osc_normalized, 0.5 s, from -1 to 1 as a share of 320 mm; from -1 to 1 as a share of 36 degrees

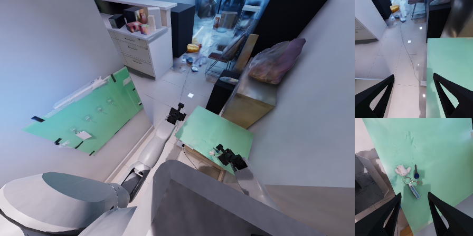R 440 -164 111, 36 19 -91, 85 -47 23, 58. L 602 287 215, 78 9 -62, -2 -99 -16, 89. Base. Head 25 57. Camera 129 79 933, 49 23 -84, 43 -90 0

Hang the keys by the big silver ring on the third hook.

[-0.004, -0.022, -0.068, -0.176, 0.243, 0.637, 0.19, 0.000, 0.000, 0.000, 0.000, 0.000, 0.000, -0.98, 0.000, 0.000, 0.000, 0.000, 0.000]
